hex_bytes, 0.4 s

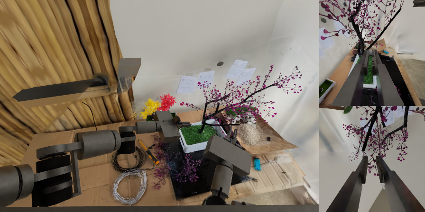R 286 511 337, 45 -1 89, -86 -25 44, 15. L 130 590 426, 93 27 26, 27 -1 -96, 6. Base. Camera 911, -1 73 68, 100 1 0

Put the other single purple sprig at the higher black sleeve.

8007FE7D2800800800D55800800800800800800EC7800800800
